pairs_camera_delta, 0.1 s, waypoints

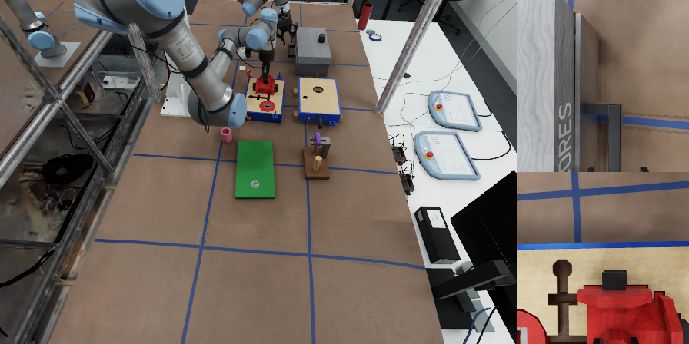R 37 -470 1394, -1 58 81, 11 -81 58, 29. L 172 -766 1613, 23 57 79, -97 10 21, 42. Camera 986, 1 -58 -82

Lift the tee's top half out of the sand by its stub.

R: position x=+1 y=-9 z=-8 rotation rx=-0.1 ry=+0.0 rz=+0.1 grip=-29 | L: position x=+0 y=+0 z=+1 rotation rx=-0.3 ry=+0.4 rz=-0.1 grip=-1
